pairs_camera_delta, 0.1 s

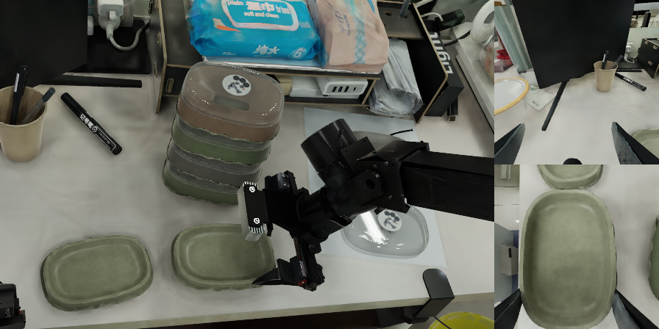R 13 119 861, -70 49 52, -13 -81 58, 82. L -324 109 647, -31 -70 64, 93 -8 37, 88. Camera 772, 21 -61 -76

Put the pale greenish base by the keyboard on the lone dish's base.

R: position x=-27 y=+4 z=-17 rotation rx=+0.1 ry=-1.7 rz=-2.4 grip=-11 | L: position x=+0 y=+0 z=+0
